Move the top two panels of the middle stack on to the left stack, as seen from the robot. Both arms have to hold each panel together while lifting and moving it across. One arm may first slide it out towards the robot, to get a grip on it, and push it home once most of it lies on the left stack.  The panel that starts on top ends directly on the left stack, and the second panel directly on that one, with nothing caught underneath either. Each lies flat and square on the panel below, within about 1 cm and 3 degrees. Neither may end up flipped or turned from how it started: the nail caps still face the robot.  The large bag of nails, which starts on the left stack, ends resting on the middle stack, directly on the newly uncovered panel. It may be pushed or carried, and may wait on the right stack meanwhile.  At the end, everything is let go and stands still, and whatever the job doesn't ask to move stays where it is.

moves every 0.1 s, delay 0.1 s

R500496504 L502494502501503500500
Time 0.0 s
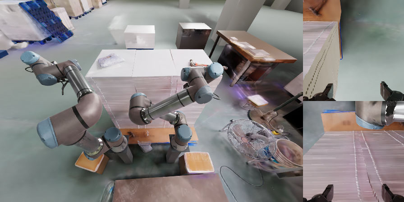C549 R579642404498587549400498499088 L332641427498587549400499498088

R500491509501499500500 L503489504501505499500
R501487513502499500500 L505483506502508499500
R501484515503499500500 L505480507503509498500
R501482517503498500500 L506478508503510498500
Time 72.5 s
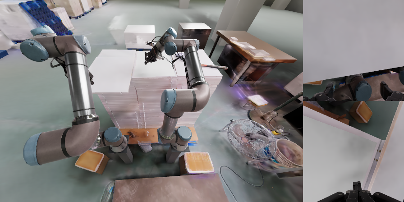C549 R487620463438578513423444469001 L397616381521598496598479494088

R510500523506504497500 L519507487502497510500
R510501524506503497500 L518509488501497510500
R510501524506503497500 L517511488501496509500
R510501524505503496500 L517512488501496509500
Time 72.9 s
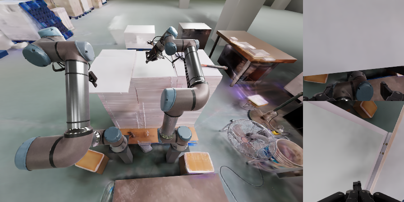C549 R490620469441578518421447469001 L402618378513599498599487496088

R511501524505503496500 L517513488502496510500
R510501523505503496500 L516513489502496510500
R510501523505504497500 L513511490501497508500
R510501524505504497500 L510509492501498506500
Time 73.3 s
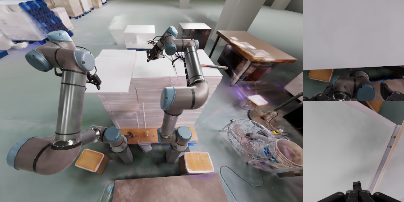C549 R492620474444579523418451469001 L406620375505600499600495500088

R510501524505504497500 L508508494501498505500
R510501524505503497500 L505506496501499503500
R510500524505503497500 L503504497
R510500524506503497500 L501503498
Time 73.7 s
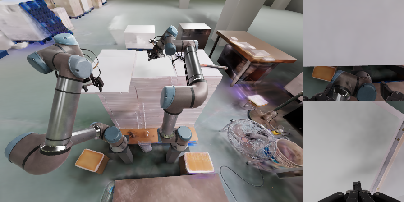C549 R495620480447580528416455470001 L408622374501600500600499501088

R511500524506503496500 L500502498
R511501524506504496500 L500501499
R511501524505504496500
R510501524505504497500
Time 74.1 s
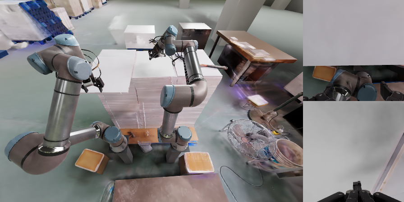C549 R497621485450580533414459470001 L408622373500600500600500501088

R510501523505503497500
R510500523505503497500
R510500523505503497500
R510500524505503497500
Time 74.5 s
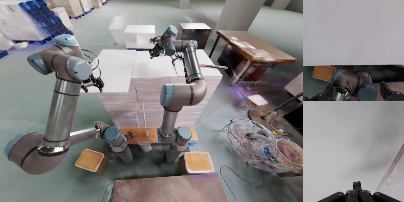C549 R500621491453580538412462471001 L408623373500600500600500501088

R510501524505504497500
R510501524506504497500
R510501524506504496500
R510501524506504496500
